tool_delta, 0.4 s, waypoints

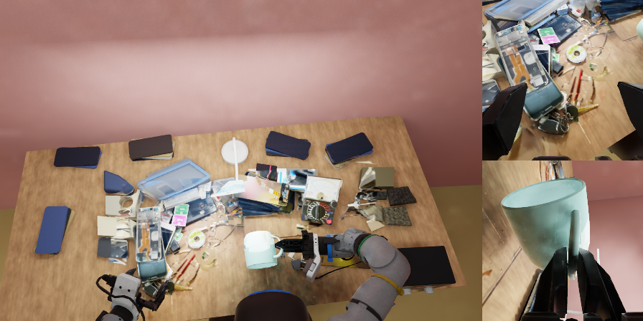R 96 931 211, -98 20 5, -19 -97 15, 8. L -227 854 116, 29 57 77, 94 -3 -33, 82. Camera 1030, -1 89 45, 100 1 0

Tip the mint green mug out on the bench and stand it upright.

R497510526480484582492 L500500500
